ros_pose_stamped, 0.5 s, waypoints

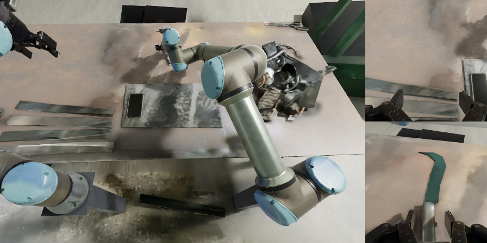R 834 68 28, 69 14 -71, 20 -98 0, 51. L 410 468 328, 31 1 -95, 1 -100 0, 87. Camera -114 0 749, 50 -2 -87, -3 -100 1
right_pose: {position: {x: 0.8336, y: 0.0676, z: 0.0285}, orientation: {x: -0.920, y: -0.091, z: -0.379, w: 0.038}}
right_gripper: {position: 0.0512}
left_pose: {position: {x: 0.4102, y: 0.4680, z: 0.3281}, orientation: {x: -0.988, y: -0.003, z: -0.157, w: 0.003}}
left_gripper: {position: 0.0869}

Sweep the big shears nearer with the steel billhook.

right_pose: {position: {x: 0.8334, y: 0.0689, z: 0.0237}, orientation: {x: -0.920, y: -0.091, z: -0.380, w: 0.038}}
right_gripper: {position: 0.0506}
left_pose: {position: {x: 0.4101, y: 0.4680, z: 0.3282}, orientation: {x: -0.988, y: -0.003, z: -0.157, w: 0.004}}
left_gripper: {position: 0.0873}
